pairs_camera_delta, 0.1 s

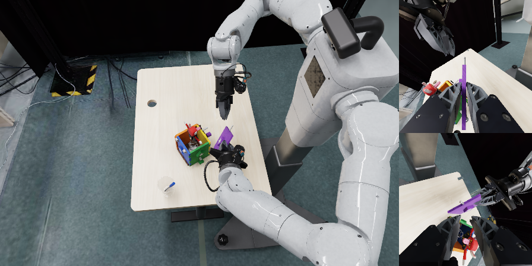R 92 -62 971, 5 93 36, -41 35 -84, 25. L 101 40 966, 1 -54 84, 88 41 25, 7. Camera 1071, 0 -50 -86

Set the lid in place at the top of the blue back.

R: position x=+3 y=-20 z=+26 rotation rx=+0.1 ry=+1.8 rz=+1.7 grip=-1 | L: position x=+0 y=+0 z=+0 grip=-7
